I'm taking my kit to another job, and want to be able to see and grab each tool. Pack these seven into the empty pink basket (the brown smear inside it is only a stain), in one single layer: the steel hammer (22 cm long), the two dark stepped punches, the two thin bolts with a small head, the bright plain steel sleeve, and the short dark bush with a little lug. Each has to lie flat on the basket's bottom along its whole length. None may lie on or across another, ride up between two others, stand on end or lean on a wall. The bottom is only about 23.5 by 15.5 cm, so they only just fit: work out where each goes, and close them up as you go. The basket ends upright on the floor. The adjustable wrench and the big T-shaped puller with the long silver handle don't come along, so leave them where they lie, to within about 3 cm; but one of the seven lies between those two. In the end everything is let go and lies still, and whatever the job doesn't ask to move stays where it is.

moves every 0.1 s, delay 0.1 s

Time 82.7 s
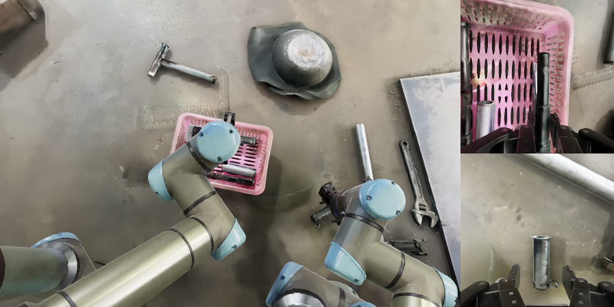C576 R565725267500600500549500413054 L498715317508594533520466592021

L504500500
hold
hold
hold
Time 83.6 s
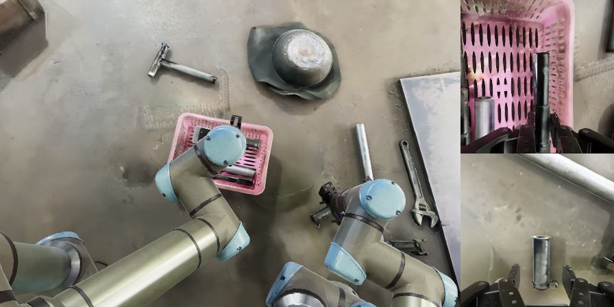C576 R565725267500600500549500413054 L499719317507594533521466592021

L499517500
L499516500
L499516500
L499516500
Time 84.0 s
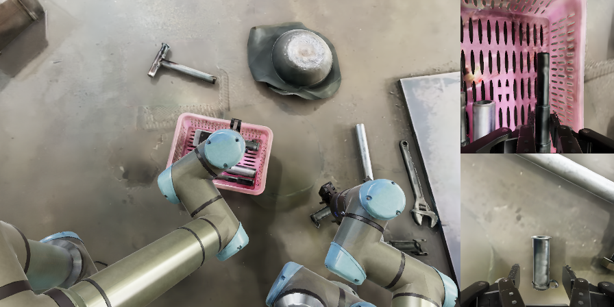C576 R565725267500600500549500413054 L499725317507594533521466592021

L499517500
L499517500
L499517500
L499513500
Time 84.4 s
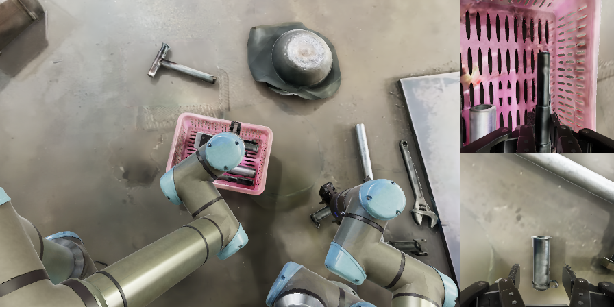C576 R565725267500600500549500413054 L499731317507594533521466592021

L499510500
L499509500
L499508500
L500506500
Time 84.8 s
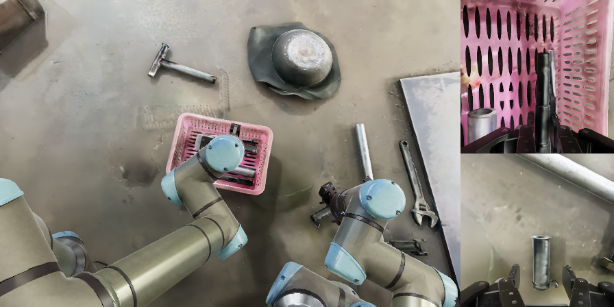C576 R565725267500600500549500413054 L499734317507594533521466592021

L500503500
L499502500
L499501500500500500514
L499501500500500500505
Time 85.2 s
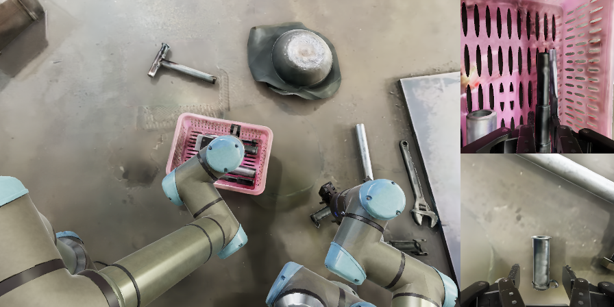C576 R565725267500600500549500413054 L499735317507594533521466592024

L499501500500500500505
L499501500
hold
L500499500
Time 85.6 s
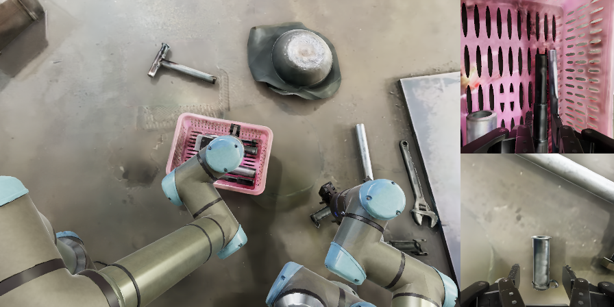C576 R565725267500600500549500413054 L498735317507594533521466592026

L499490497
L499481494
L499462494
L498451496499500500500
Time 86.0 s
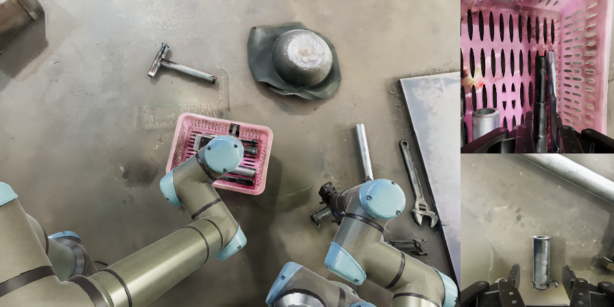C576 R565725267500600500549500413054 L498730315507594533521467592026

L495447505492500501524
L492453512485500503524
L493472511488500502523
L497487505495500501511
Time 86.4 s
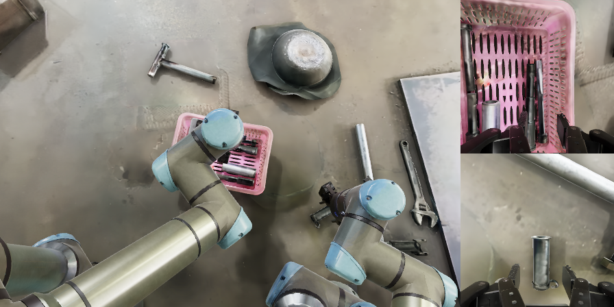C576 R565725267500600500549500413054 L495713318504598520521479596050

hold
hold
hold
hold
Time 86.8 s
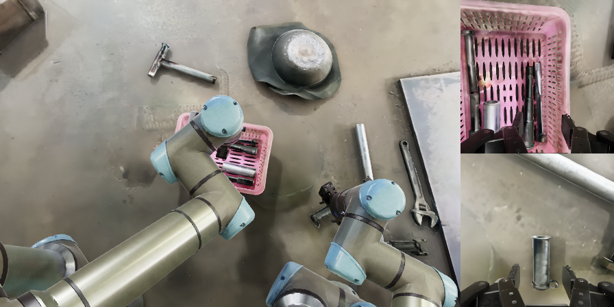C576 R565725267500600500549500413054 L495713318504598520521479595050

L500500505
L497500520499502501500
L491502541497503503500
L483504562495504504500
L473508577493503504500
L462512587492504503500
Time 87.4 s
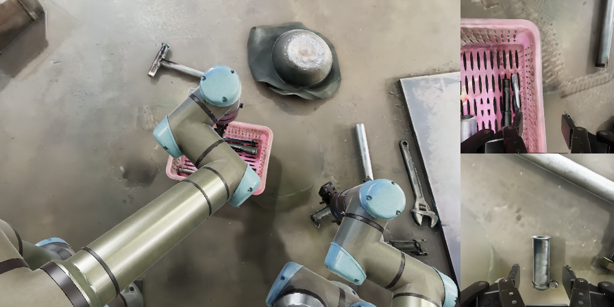C576 R565725267500600500549500413054 L488714342501599514527487595050

L450517591492504503500
L441520588492505502500
L435522579492504501500
L437522565493504499500
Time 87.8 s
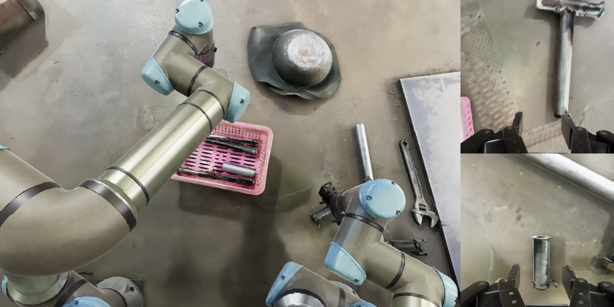C576 R565725267500600500549500413054 L470720370499600505532496595050

L447519548495503499500
L465513529497502499500
L484506513
L496503503
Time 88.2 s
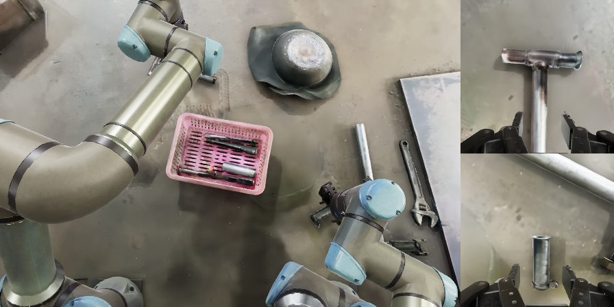C576 R565725267500600500549500413054 L456725383500600500534500594050

hold
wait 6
L498505500
L497511500
L495516499500501500500
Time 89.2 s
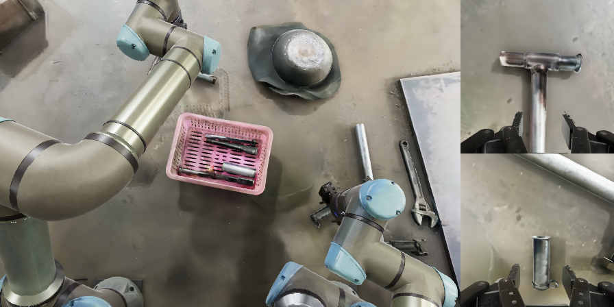C576 R565725267500600500549500413054 L455727383500600500534500594050

L495517499
L495517499500502500500
L497513499
L498512499
